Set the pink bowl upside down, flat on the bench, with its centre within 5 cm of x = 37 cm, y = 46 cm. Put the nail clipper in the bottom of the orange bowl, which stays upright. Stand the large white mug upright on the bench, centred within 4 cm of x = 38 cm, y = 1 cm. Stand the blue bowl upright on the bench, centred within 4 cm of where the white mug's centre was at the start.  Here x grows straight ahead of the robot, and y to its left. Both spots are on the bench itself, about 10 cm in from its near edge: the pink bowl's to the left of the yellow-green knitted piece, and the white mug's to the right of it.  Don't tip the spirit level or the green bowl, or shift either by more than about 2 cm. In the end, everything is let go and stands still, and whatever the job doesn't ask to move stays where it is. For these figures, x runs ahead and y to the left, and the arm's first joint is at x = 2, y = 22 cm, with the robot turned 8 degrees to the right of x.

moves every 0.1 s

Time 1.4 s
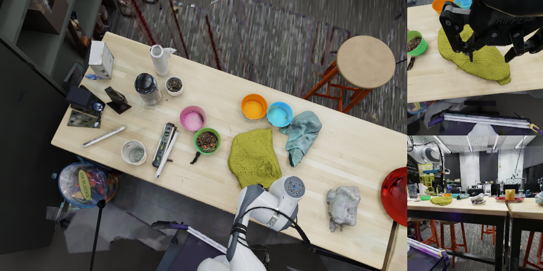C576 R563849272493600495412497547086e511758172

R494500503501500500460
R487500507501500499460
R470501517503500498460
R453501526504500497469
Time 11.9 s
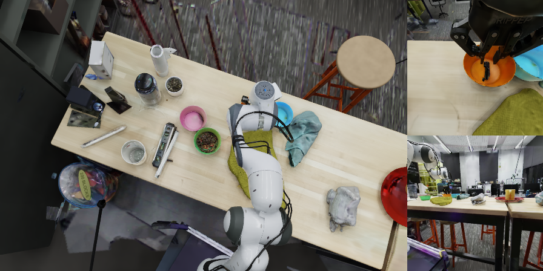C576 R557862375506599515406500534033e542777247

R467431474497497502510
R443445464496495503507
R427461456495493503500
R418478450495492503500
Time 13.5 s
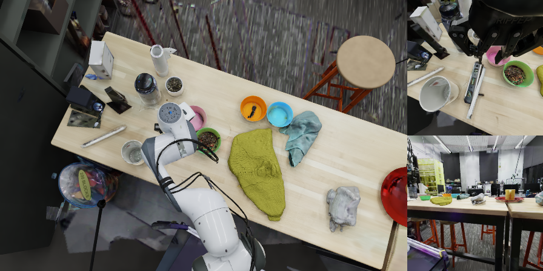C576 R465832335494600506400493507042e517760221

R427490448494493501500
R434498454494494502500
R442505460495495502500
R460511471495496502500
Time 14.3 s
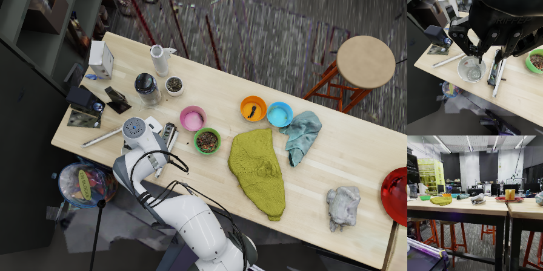C576 R440834321492600501400492499042e513760221

R498504495
R498502495
R498502495
R498502495
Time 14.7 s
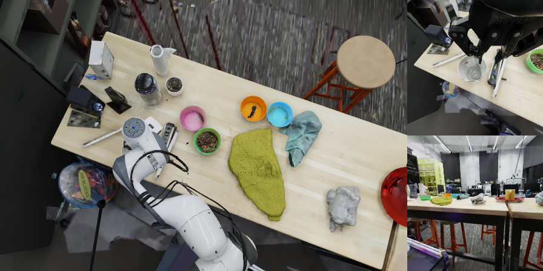C576 R439834320492600501400492498042e513760221

R499502496
R500502496
R502502498
R502501499
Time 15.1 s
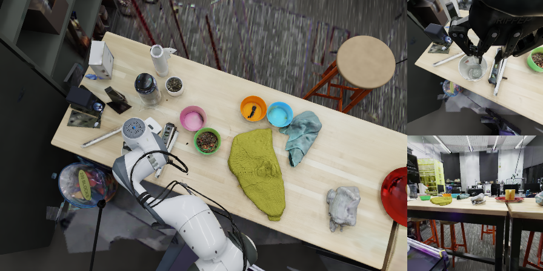C576 R439835320492600500400492499042e513760221

hold
hold
hold
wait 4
R501505499
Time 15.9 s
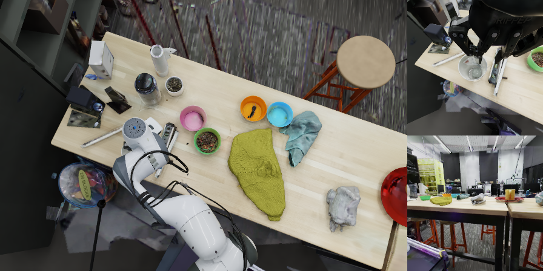C576 R439835320491600500400491499042e513760221

R501512499
R500524498
R499533498
R499533498
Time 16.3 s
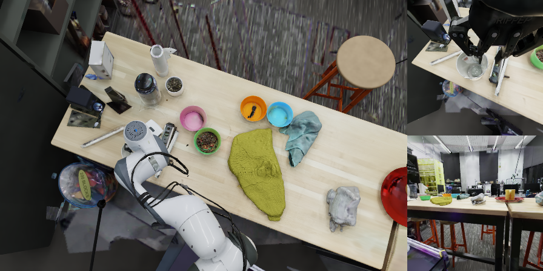C576 R439841319491600500400491499042e513760220

R499529499
R499519501
R499510502
R499505504500500500486
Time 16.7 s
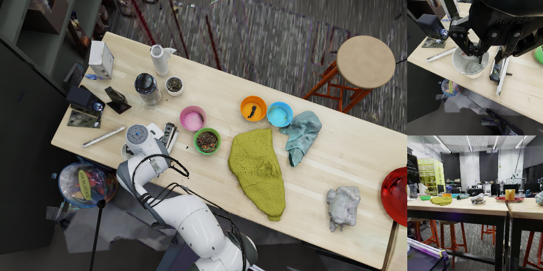C576 R439847318491600500400491499040e513760221

R499502504500500500486
R499502504499500500462
R498502503499500500472
R498502503499500500473
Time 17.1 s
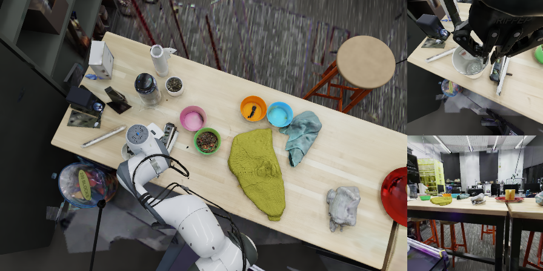C576 R439847318491600500400491499013e513760221

R498502503499500500482
R499497502499500499491
R499494502499500499492
R499480502499500499492
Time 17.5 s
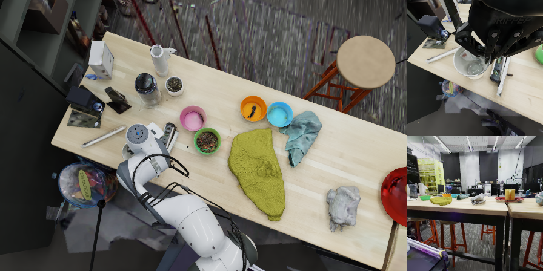C576 R438846318490600500400490499007e513760221

R500467502499500499492
R500456501
R499448501
R498452500
